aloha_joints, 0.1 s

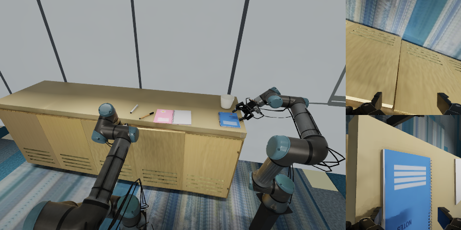R joints 66 -107 97 -74 -46 -8, 442 -321 40, 22 67 -71, 22 67 71, 88. L joints 72 -127 111 -103 -82 -17, 372 531 31, 51 -2 -86, -1 100 -2, 88. Camera -566 325 719, 84 -13 -52, -15 -99 1
[1.258, -2.222, 1.938, -1.806, -1.433, -0.291, 1.00, 1.155, -1.864, 1.686, -1.292, -0.796, -0.143, 1.00]

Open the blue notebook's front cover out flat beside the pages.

[1.258, -2.222, 1.938, -1.806, -1.433, -0.291, 1.00, 1.155, -1.865, 1.696, -1.301, -0.796, -0.144, 1.00]
